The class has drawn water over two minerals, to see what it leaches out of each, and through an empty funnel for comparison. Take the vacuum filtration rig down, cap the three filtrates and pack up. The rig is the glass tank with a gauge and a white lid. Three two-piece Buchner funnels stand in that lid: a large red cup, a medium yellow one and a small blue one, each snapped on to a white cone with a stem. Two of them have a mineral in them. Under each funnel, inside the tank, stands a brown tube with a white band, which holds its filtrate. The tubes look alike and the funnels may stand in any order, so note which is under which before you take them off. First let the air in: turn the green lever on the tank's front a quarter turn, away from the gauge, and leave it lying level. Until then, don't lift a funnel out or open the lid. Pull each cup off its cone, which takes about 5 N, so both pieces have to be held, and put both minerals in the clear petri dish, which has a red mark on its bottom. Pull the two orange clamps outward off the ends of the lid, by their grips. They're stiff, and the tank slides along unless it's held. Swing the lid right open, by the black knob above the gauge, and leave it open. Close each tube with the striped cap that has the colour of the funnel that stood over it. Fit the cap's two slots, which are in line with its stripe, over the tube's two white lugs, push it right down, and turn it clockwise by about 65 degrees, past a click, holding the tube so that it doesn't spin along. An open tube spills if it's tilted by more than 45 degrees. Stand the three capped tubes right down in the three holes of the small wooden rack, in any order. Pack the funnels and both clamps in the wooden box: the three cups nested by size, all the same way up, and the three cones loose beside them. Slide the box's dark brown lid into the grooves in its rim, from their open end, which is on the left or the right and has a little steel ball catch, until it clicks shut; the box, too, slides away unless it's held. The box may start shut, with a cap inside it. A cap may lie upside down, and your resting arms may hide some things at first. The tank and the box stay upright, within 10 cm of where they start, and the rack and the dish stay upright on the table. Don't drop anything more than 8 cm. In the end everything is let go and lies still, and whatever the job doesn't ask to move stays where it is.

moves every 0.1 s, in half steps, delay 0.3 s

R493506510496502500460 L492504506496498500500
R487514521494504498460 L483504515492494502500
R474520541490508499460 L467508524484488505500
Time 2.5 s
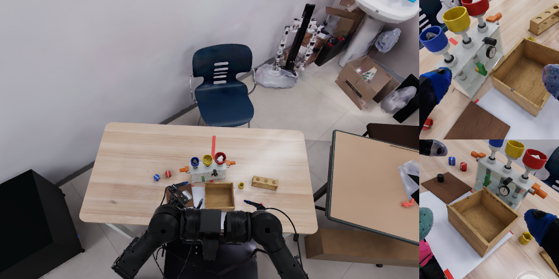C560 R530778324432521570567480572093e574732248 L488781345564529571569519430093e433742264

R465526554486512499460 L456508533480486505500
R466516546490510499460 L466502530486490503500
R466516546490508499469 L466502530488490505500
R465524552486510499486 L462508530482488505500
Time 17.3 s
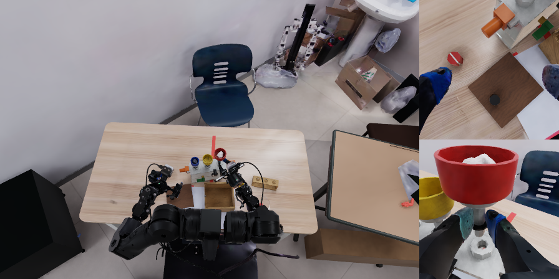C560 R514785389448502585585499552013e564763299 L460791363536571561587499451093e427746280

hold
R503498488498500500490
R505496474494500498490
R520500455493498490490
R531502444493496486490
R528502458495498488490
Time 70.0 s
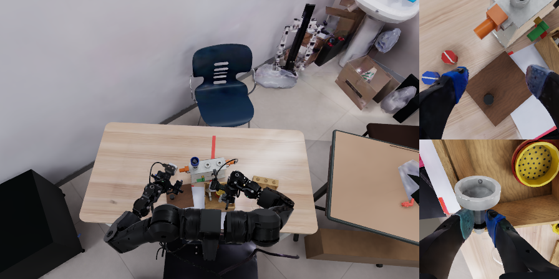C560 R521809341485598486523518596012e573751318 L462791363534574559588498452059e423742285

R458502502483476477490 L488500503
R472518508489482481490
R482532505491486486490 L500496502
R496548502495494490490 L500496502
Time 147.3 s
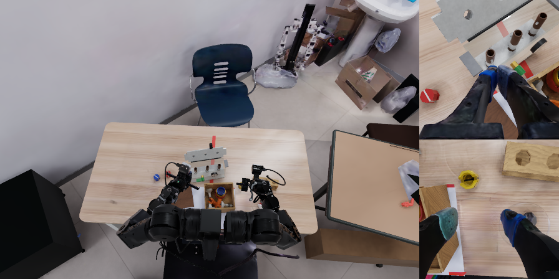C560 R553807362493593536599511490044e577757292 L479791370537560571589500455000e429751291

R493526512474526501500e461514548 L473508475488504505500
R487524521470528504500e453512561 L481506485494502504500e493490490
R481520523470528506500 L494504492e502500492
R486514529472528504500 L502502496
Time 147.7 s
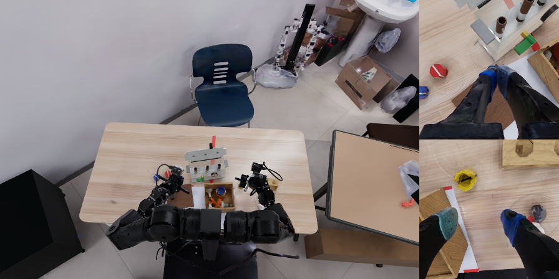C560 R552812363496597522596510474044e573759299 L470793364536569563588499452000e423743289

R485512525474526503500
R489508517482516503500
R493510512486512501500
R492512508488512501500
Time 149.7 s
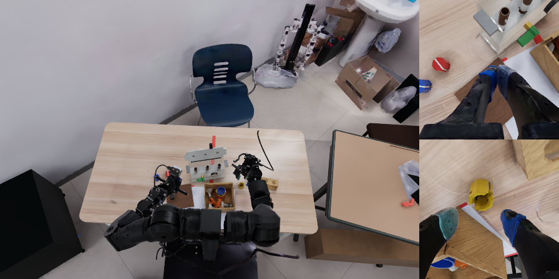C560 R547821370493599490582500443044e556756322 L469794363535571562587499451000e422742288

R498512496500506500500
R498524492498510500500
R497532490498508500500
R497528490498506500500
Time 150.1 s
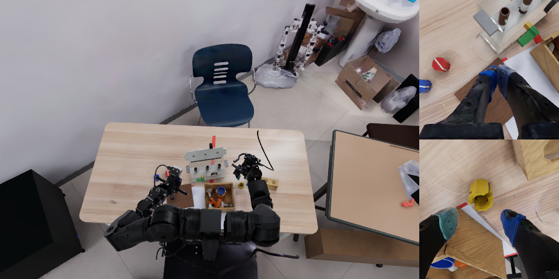C560 R547821370493599490582500442044e556756322 L469794363535571562587499451000e422742288

R498524494500506500500
R498520496
R498516496
R498510498
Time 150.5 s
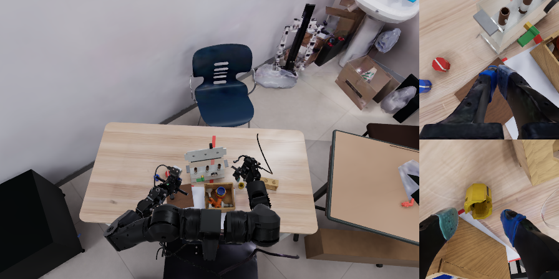C560 R547826369493599489579499439044e554757322 L469794363535571562587499451000e422742288

R498510500
R500512502
R500510502
R500504506
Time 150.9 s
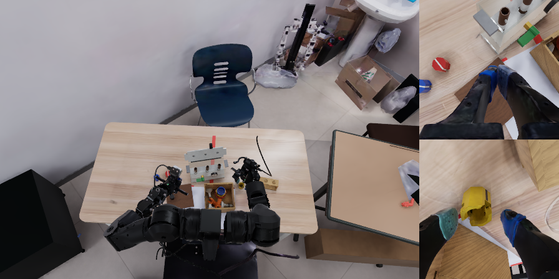C560 R546830368493599489578499438044e553757323 L469794363535571562587499451000e422742288

R498500506
R498498506502502500471
R500498508502502500471
R500498506502502500483
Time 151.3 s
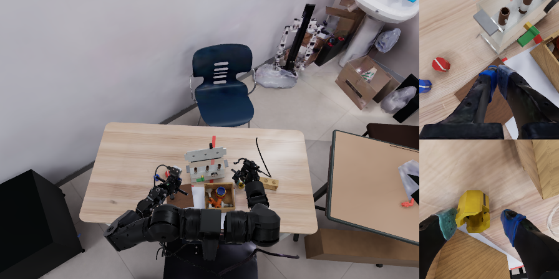C560 R546832367493599488578498438044e552757323 L469794363535571562587499451000e422742288

R500498506502500500487
R500498504502500500487
R500498502500500500487
hold
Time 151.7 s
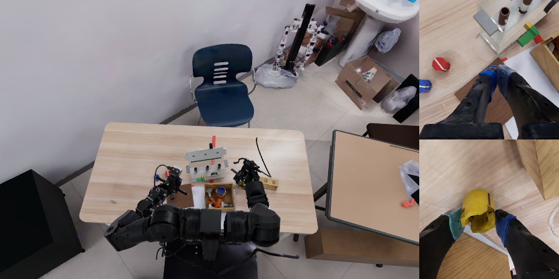C560 R546832367493599488578498437029e552756323 L469794363535571562587499451000e422742288

hold
hold
hold
hold
R506494498506500498490
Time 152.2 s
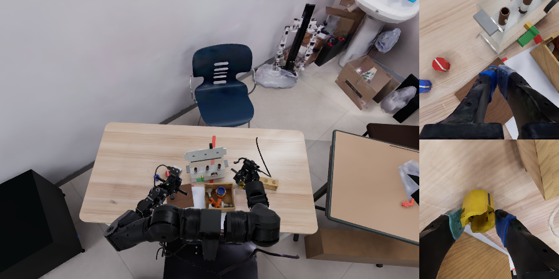C560 R546831368493599489578499437029e552757323 L469794363535571562587499451000e422742288

R512490493510500493490
R523482479517498487490
R532474468525496481490
R536468464531494478490
R534464464531494478490e502528398
R534468462531496480490
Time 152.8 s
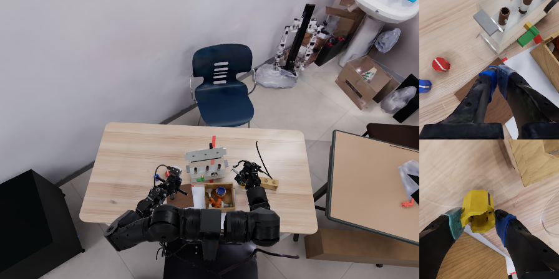C560 R549828367498600499578501437029e555761314 L469794363535571562587499451000e422742288

R536474462533496480490
R542486458533496478490
R550494455531496478490e468496398
R547498451529496478490e457490402
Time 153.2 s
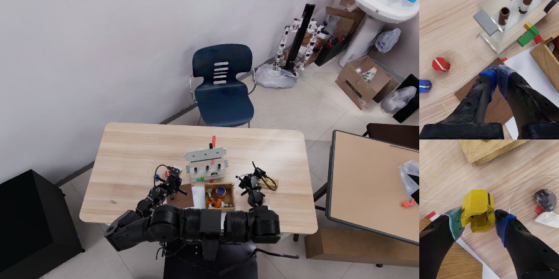C560 R556821361513597522580502440029e557766295 L469794363535571562587499451000e422742288

R545502447531500480490
R547502449531498478490
R547504447529498478490
R545502449529496478490
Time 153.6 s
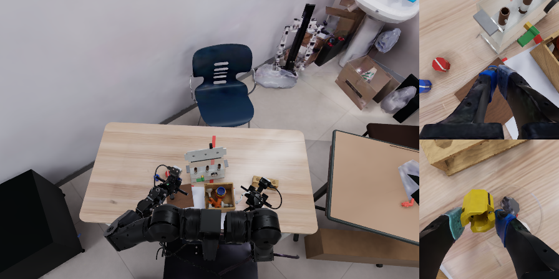C560 R566819354527585545582504444029e553764276 L469794363535571562587499451000e422742288

R547506447527498478490
R547514445525498479490
R545518447527498478490e513484477
R545526447527498478490e518494495
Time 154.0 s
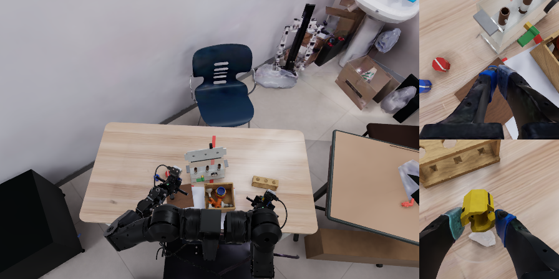C560 R575817347538566565585504447029e551759264 L469794363535571562587499451000e422742288

R539530452523496479490
R524528467513498487490
R521522481512500491490
R519518487512498491490
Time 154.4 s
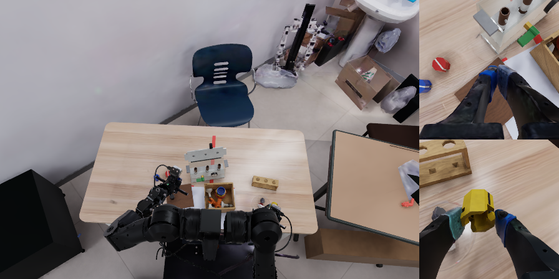C560 R584819338545543578586502449029e552757260 L469794363535571562587499451000e422742288

R519522483510498491490
R513516487506498494490
R508514494
R504512498
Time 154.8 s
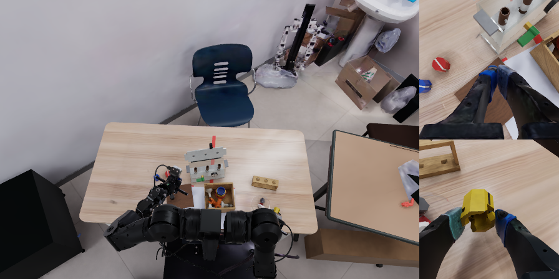C560 R588823334547532582587501450029e553760264 L469794363535571562587499451000e422742288

R504516498502500498490
R502516498
R502514498
R500512498
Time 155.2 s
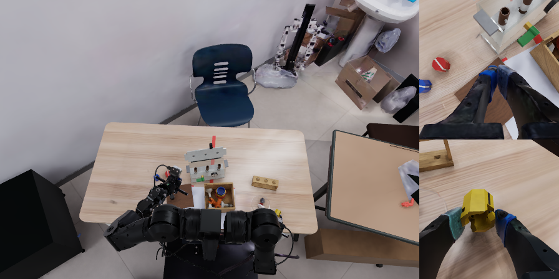C560 R589826333548530583586501450029e554761268 L469794363535571562587499451000e422742288

R500508500
hold
hold
hold
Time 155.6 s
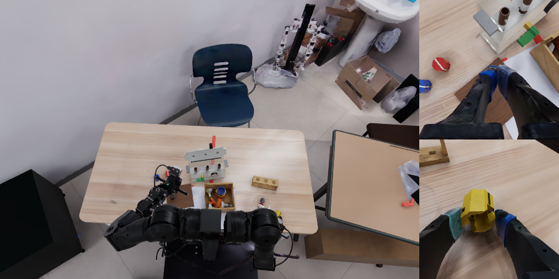C560 R590828332549529582586500449029e554763271 L469794363535571562587499451000e422742288

hold
hold
R500498500500498498516
R500500500500498500516
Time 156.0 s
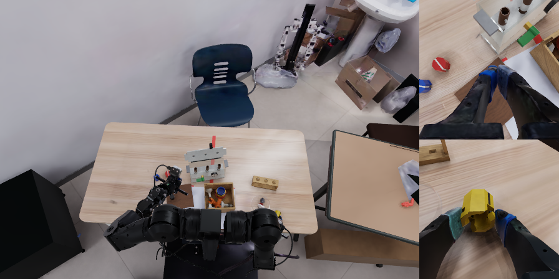C560 R590828333548529583586500449029e554763272 L469794363535571562587499451000e422742288

R500500498500500500512
hold
hold
hold
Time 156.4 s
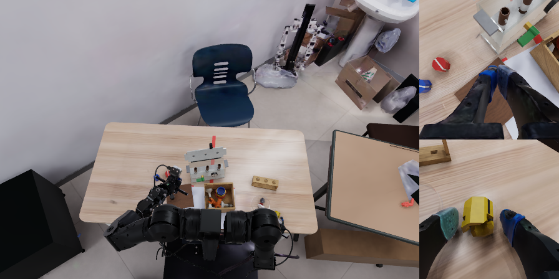C560 R590828333548528583587500450043e554763272 L469794363535571562587499451000e422742288

hold
R500500500492500504500
R500500500486500507500
R502498498479500513500
R502500498469500518500
R506492500467500516500
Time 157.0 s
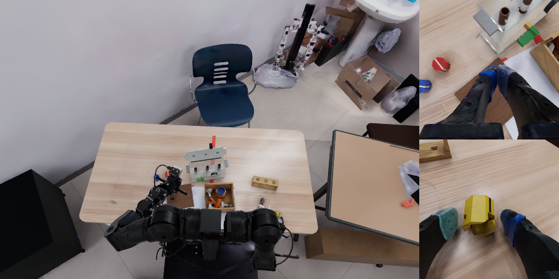C560 R589829333547532582587500451044e554762270 L469794363535571562587499451000e422742288

R504490502469500516500
R502492502469500518500
R502494500469500518500
R502492502469500518500
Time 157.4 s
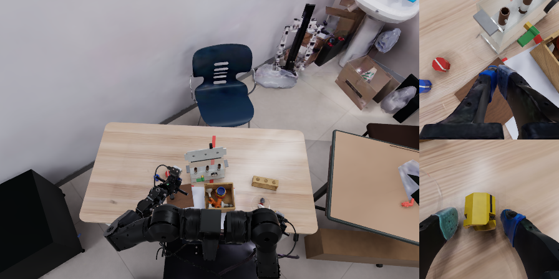C560 R589830332541555572587500451044e556758263 L469794363535571562587499451000e422742288

R502494500467502518500
R504492502467500518500
R502494504467500518500
R505490510469500518500
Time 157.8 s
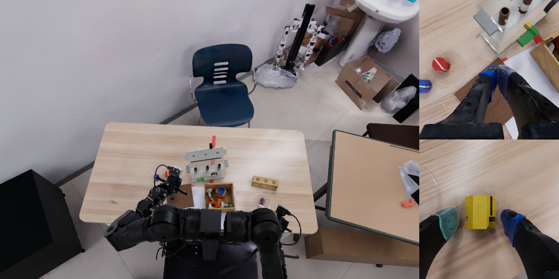C560 R589830332532576556587500451044e561756261 L469794363535571562587499451000e422742288

R503492510471500520500
R502494506469500518500
R502494506467502518500
R502496504467502518500
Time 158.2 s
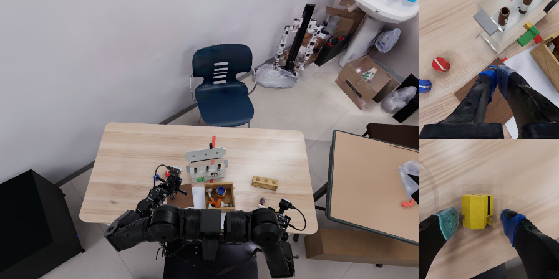C560 R589830331520592535587500451044e568755266 L469794363535571562587499451000e422742288

R502498502467500518500
R502498500467500518500
R502498502467502518500
R502496502467500520500
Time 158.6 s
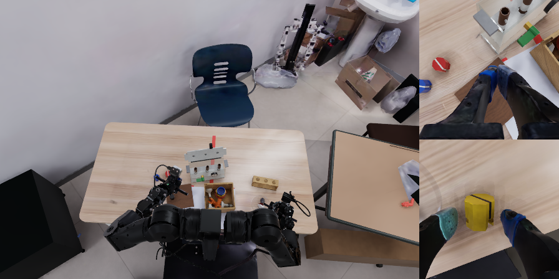C560 R589830331507599513587500451044e574756275 L469794363535571562587499451000e422742288

R500496502465500520500
R502496502473502514500
R502498502481502511500
R502500498488500507500e511490525
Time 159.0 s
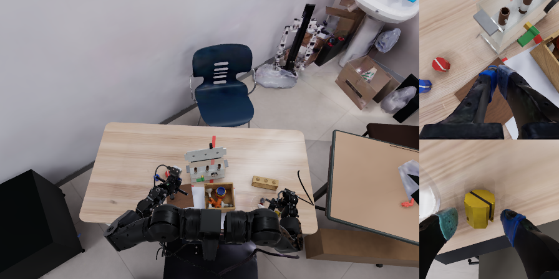C560 R588830331494599488587500451044e578756287 L469794363535571562587499451000e422742288

Re513490511
hold
hold
hold
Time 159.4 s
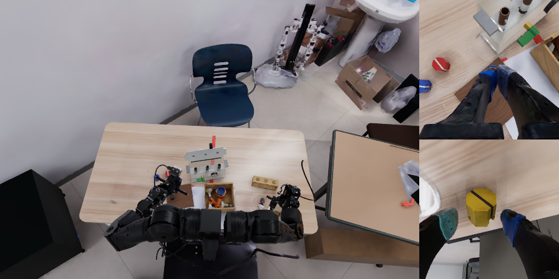C560 R588829331487596477587500451044e580756295 L469794363535571562587499451000e422742288

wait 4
R500504498500502500500
R500510494500504500500
R498512494
R498512492
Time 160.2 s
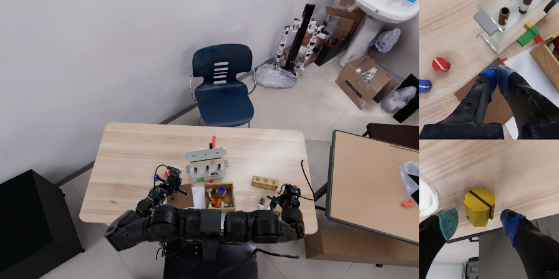C560 R588829331487596476587500451044e580755295 L469794363535571562587499451000e422742288

R496508494
R496504498
R496502498500500502471e510492499
R496502498500500502471e510492499
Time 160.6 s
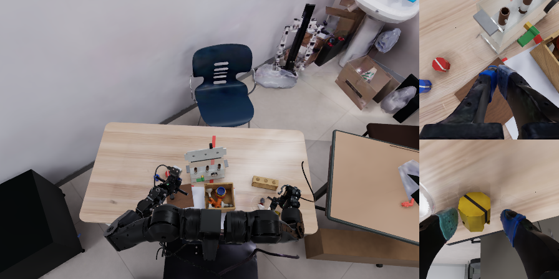C560 R589831330487596477586499449044e580755296 L469794363535571562587499451000e422742288

R504500498500500498483
R502500500500500498486
R498500500500500500486
R496502498500500502486
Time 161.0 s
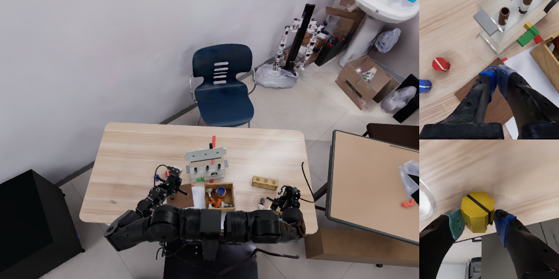C560 R588832329486596477586500449029e581754296 L469794363535571562587499451000e422742288

hold
hold
hold
hold
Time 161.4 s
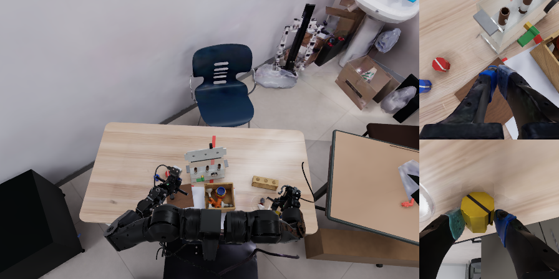C560 R588832330487596477586500449029e581754296 L469794363535571562587499451000e422742288

hold
R500500500506500496490
R500498500514500491490
R502498498523500485490
R502498500531500480490
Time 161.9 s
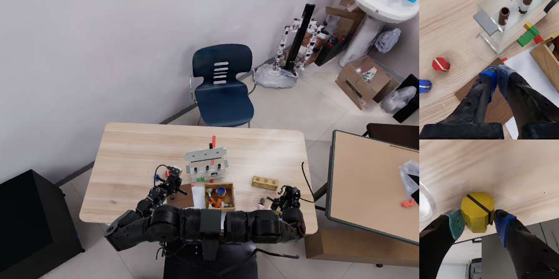C560 R588832330487597478586500449029e581754294 L469794363535571562587499451000e422742288

R502498502535500480490
R502498500535498478490
R500498498533500478490
R498498496531500480490
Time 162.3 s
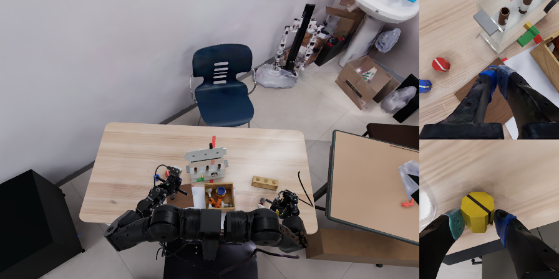C560 R588831330497600495586500448029e581754285 L469794363535571562587499451000e422742288

R500498496533500482490
R500498494533500480490
R500498494531500480490
R498496496531500482490
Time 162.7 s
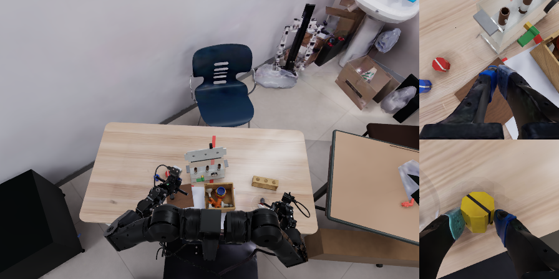C560 R589830332512597519586500448029e578753273 L469794363535571562587499451000e422742288

R500496498533500480490
R500496496531500480490
R500498496531500482490
R502500492531502480490
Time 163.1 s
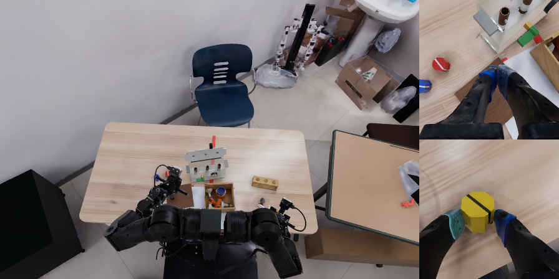C560 R590829332526587542585500448029e572753265 L469794363535571562587499451000e422742288

R502502492531502480490
R500502492529500480490
R502502492529500480490
R500502496531500482490
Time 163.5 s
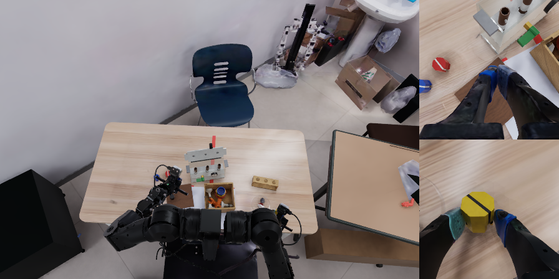C560 R590827333538569562585501448029e565754261 L469794363535571562587499451000e422742288

R500510498531500482490
R500518498529500482490
R498516498517500489490
R498514498510502493490
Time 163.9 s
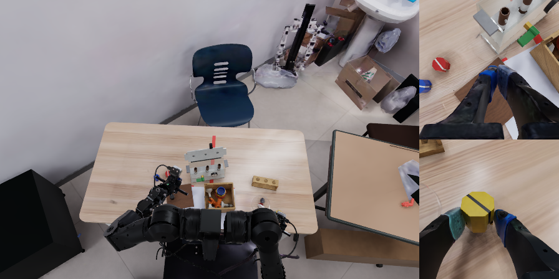C560 R591826332546546576585500448029e559757262 L469794363535571562587499451000e422742288

R498508502514500491490
R496510502508500496490
R498508500
hold
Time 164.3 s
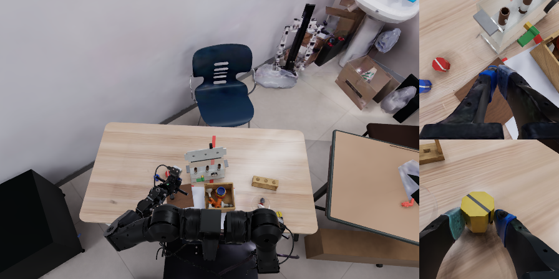C560 R591827332550531581585500447029e556761268 L469794363535571562587499451000e422742288

hold
hold
R498500502502500500516 L504502506496504502526
R498500502502498500516 L509502512494508504526
R498502502500498500512 L520502529492516508517
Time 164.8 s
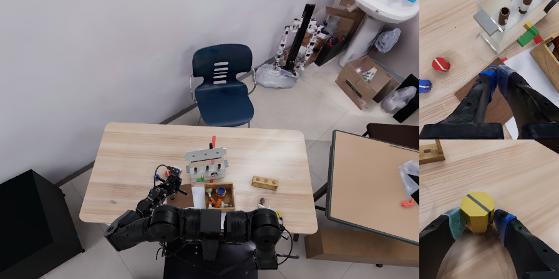C560 R591828332551529581585500447029e555763272 L469794363535571562587499451000e422742288

L526504541489524513500
R500490498 L531500554487528515500
R498480496 L531498560487528515500
R492462494498498500500 L536498562487528515500
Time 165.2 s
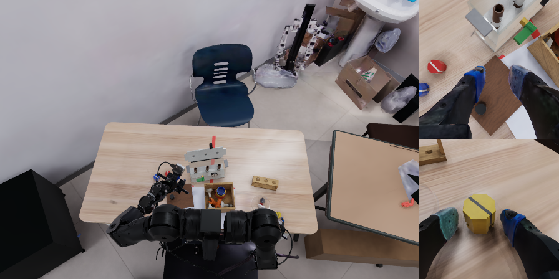C560 R590828332550528582585500447044e555763271 L471795364537577553583499443024e424745293

R488450495496494500500 L535498560487528515500
R476444507492484500500 L533504554489524513500
R471448520488476499500 L531508546489520511500
R462450532486468501500 L520514529492514506500
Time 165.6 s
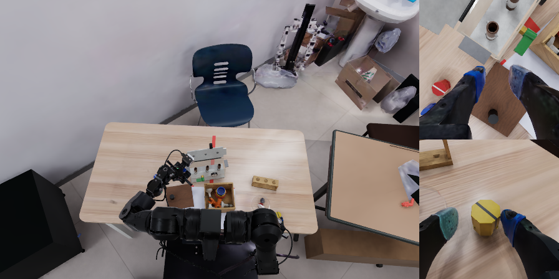C560 R588824332548530582586500449044e556760266 L477797374536586535569501428024e431750309

R454456537482466503500 L513512521496506502500
R454456539482466501500 L505508510
R452458539482464501500 L500502506
R454458537482464501500 L498498504
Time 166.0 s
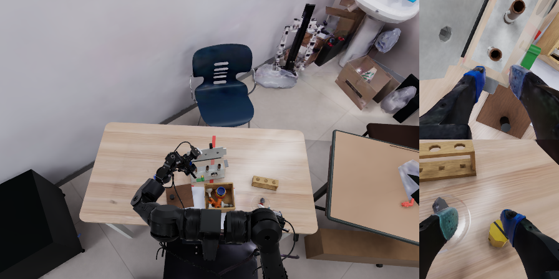C560 R582815336534539586593497464044e561752257 L482799381535590524559499419024e439751320

R454458537482464501500
R452458539484464501500
R452458537482464503500
R456460537484466503500
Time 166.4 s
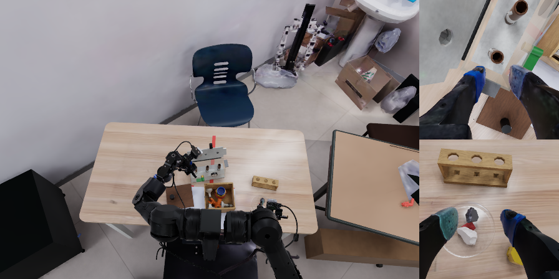C560 R573807344513551585599494488044e571747257 L483800381535591524559498420024e440751322

R462460538488470501500 Le492490504
R472470530492480500500 Le492490504
R477474523494484500500
R479480519492484500500
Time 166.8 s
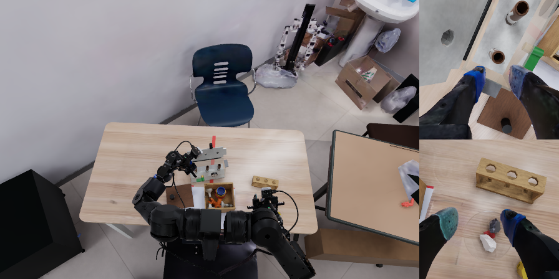C560 R564801350492562578599496513044e580743262 L483800382535591524559499419024e440751322

R481480519494484500500
R485484515496488502500
R487488511496490502500
R490492507498494500500
